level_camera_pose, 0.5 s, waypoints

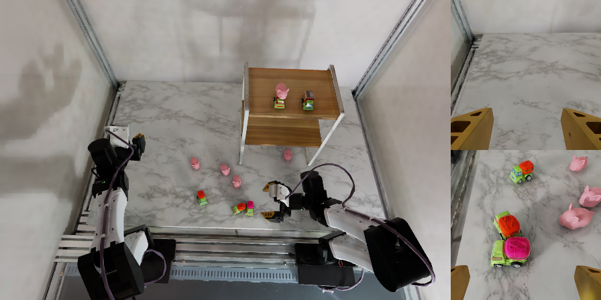R 158 909 289, -87 46 14, 14 -3 99, 80. L -308 766 472, 5 36 93, 100 0 -5, 49. Camera 978, 2 88 48, 100 -2 0
R539727322413546514514497599080 L423692368505536593600500495049

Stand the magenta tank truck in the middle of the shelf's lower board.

R536728321412546513514499599080 L423691368505536593600500495050
